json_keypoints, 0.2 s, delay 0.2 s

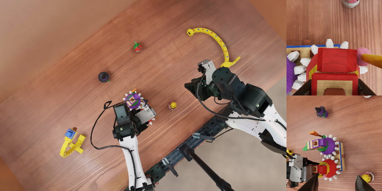R 245 -154 372, 60 35 -72, -11 -86 -50, 35. L 257 59 142, -5 -50 -86, -100 6 3, 31. Camera 253 65 1273, 7 -6 -100, -61 -79 0
{"right": {"points": [172.3, -196.0, 458.0, 247.5, -130.7, 385.5, 241.5, -178.1, 357.7]}, "left": {"points": [263.3, 119.2, 245.6, 231.5, 60.8, 142.5, 282.5, 57.8, 141.2]}}

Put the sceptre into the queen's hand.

{"right": {"points": [175.2, -196.1, 452.5, 248.9, -132.6, 377.2, 242.0, -179.5, 350.5]}, "left": {"points": [265.2, 123.5, 243.3, 251.3, 67.0, 137.9, 271.3, 66.2, 137.6]}}
